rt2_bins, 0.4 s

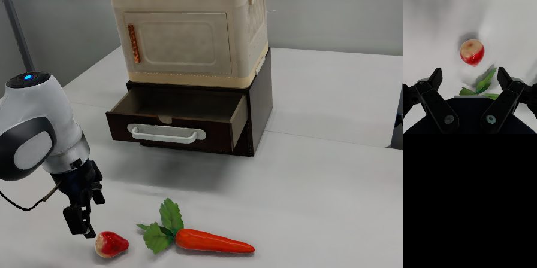R 484 -4 115, 11 -1 -99, 88 47 9, 88. Camera 59 -615 751, 67 50 -55, 52 -84 -12

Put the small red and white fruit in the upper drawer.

0 134 129 91 129 129 134 1
